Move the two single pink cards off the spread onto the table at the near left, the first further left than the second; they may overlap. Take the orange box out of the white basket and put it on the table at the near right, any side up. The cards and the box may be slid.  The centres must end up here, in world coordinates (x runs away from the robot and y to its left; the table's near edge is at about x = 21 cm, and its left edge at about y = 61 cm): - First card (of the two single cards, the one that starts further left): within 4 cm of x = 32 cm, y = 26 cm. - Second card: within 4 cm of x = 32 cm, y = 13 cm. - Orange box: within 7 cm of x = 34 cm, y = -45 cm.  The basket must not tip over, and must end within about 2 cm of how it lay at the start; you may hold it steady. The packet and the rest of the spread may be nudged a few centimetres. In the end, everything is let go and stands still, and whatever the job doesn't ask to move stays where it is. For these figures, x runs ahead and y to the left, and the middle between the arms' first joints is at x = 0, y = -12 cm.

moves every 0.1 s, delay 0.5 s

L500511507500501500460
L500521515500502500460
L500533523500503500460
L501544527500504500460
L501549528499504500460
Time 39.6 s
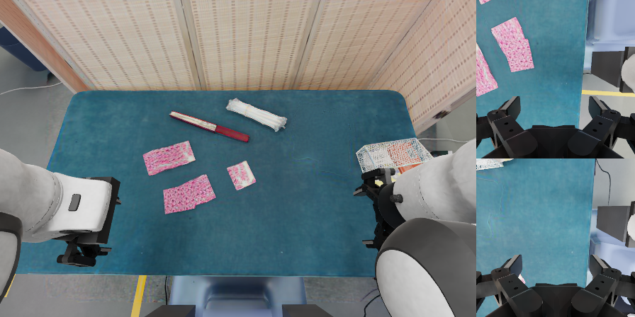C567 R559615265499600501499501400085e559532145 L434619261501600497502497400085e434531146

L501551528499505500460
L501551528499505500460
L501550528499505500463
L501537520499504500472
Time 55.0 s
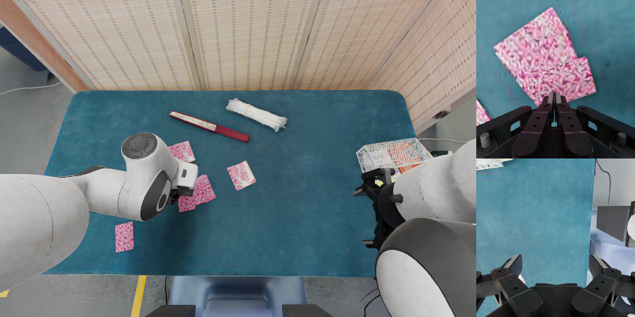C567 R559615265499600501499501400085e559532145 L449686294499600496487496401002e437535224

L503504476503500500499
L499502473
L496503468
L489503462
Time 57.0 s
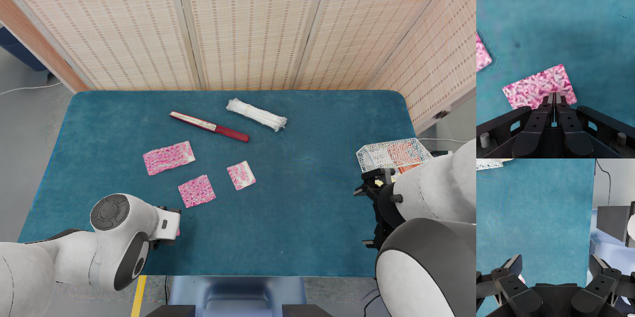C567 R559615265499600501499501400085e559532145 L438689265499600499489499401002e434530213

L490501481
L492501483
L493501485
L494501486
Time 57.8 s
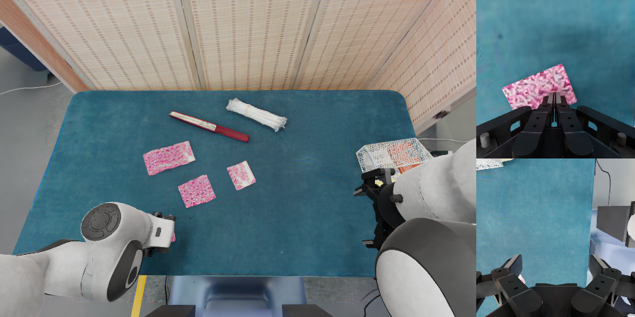C567 R559615265499600501499501400085e559532145 L435689261499600499489498401002e433529211

L497501491
L498501493
L499501495
L500501497
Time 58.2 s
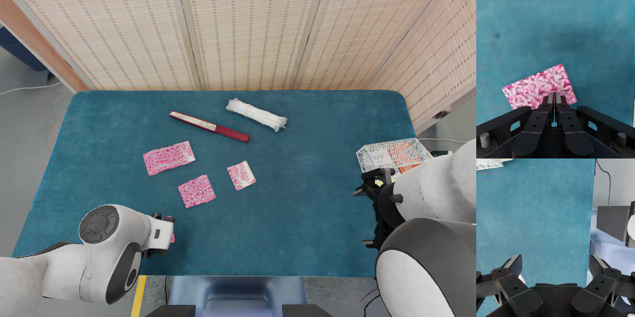C567 R559615265499600501499501400085e559532145 L434689260499600499489499401002e433529211

L500501498
hold
hold
hold
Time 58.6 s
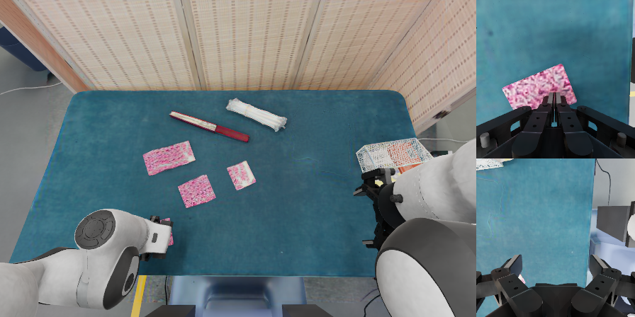C567 R559615265499600501499501400085e559532145 L433689258499600500488500401002e433528210

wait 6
R510504504500494501500 L501492501
R521508507500489502500 L501484502
R534513512499483503500 L500476504
R543518516499479503500 L500469507
R538517516499482502500 L500469510
R538517518499481502500 L499462511
R539517520499479502500 L498457510
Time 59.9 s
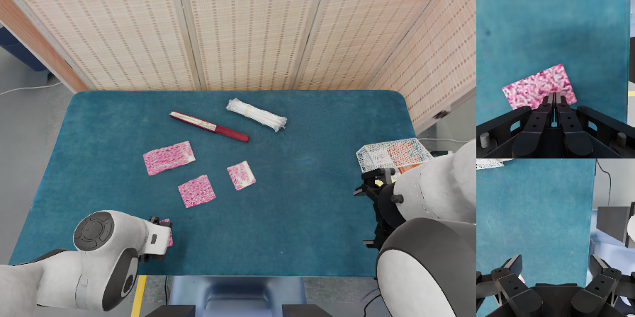C567 R560615266498600501503501400085e559531146 L433689257499600499487499401002e433528208

R534514518499481501500 L498459510
R537515519499480501500 L498454511
R539516520499478501500 L497449511
R534514519499481501500 L497454511
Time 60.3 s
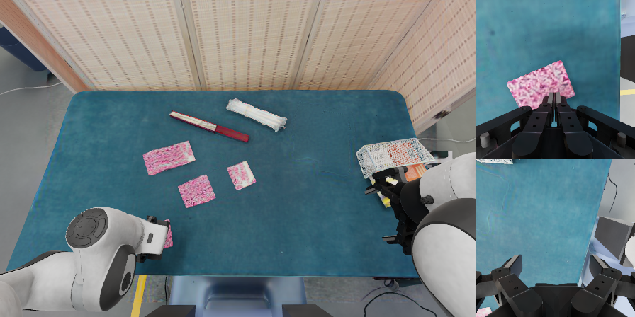C567 R571619268494600500520502402085e562529151 L432683258499600498487498401002e434526200

R538516520499480502500 L496450513502499498499
R540517521499478502500 L496447514502499498499
R536515519499481501500 L498453513502499497499
R538517519499480501500 L502464512502499497499
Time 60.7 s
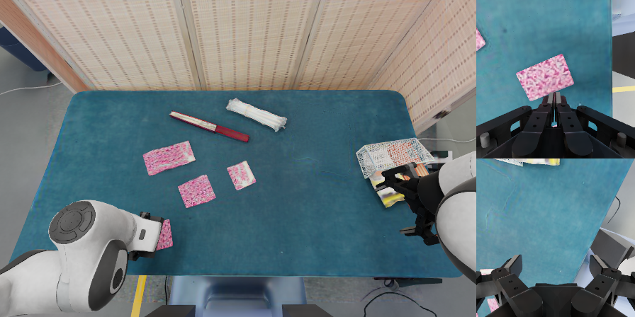C567 R581623272491600499539502408085e564527159 L430674259498600498487498401002e435524188

R540518521499479501500 L505476509501499497499e506503480
R534516519499481501500 L507484507501499497499
R537517520499481502500 L507488507
R538518522499479503500 L508490508
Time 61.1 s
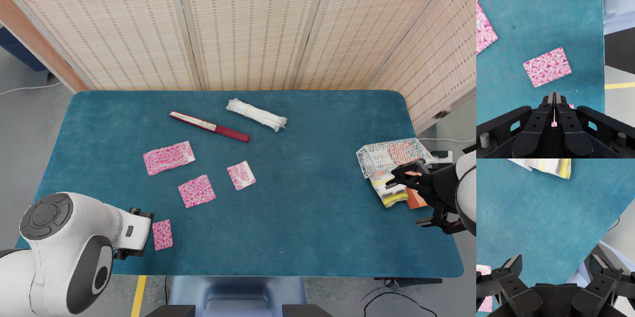C567 R592628276488599496557504418085e567525169 L427662261497600499487498401002e436523174

R533515521499482503500 L508490508
R536517521499481503500 L507490507
R539518522499479504500 L504492506
R533516519499482503500 L502495504
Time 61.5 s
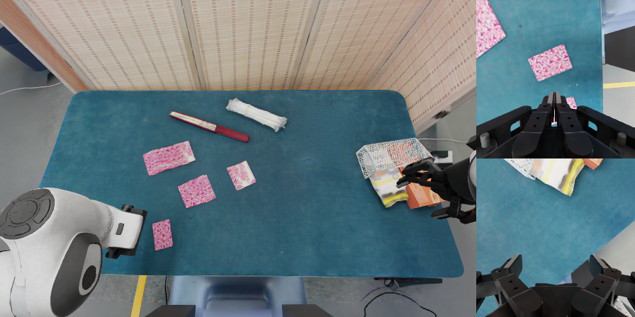C567 R603632279488599493572504431085e569524180 L427659261498600499487499401002e437524170

R537517520498481503500 L501498501
R539518520497480503500
R534516517497482504500
R538517516497481504500
